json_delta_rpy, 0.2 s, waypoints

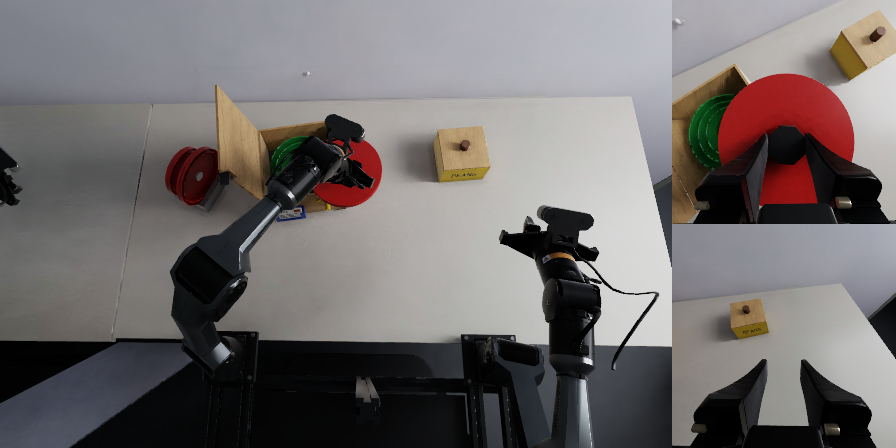R 244 -351 253, 74 -16 -65, -21 -98 1, 36. L 391 31 211, 42 -18 -89, -43 -90 -2, 41. Camera -1 1 1031, 30 5 -95, 1 -100 -5

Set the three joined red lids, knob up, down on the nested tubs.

{"right": {"position": {"x": -0.1, "y": 0.0, "z": -0.1}, "rotation": {"roll": -0.1, "pitch": 0.1, "yaw": 0.0}, "grip": 0.37}, "left": {"position": {"x": 19.3, "y": 27.0, "z": 11.1}, "rotation": {"roll": 0.2, "pitch": -0.4, "yaw": 1.5}, "grip": 0.00}}
